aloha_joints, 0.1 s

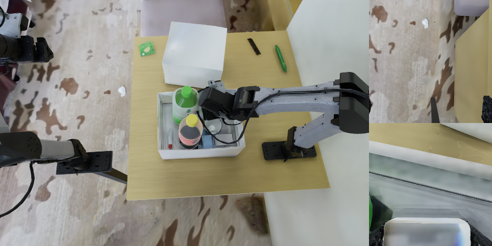R joints 71 87 54 -34 21 57, 166 -101 81, 46 23 -86, 21 -97 -15, 58. L joints 13 76 98 -84 6 10, 274 446 303, 47 0 -88, 1 -100 0, 94. Camera -178 9 841, 35 -1 -94, -6 -100 -1
[0.220, 1.334, 1.713, -1.460, 0.108, 0.177, 1.00, 1.244, 1.524, 0.949, -0.587, 0.366, 0.987, 0.62]

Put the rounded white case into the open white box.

[0.220, 1.334, 1.713, -1.460, 0.108, 0.177, 1.00, 1.245, 1.514, 0.914, -0.547, 0.373, 0.976, 0.46]
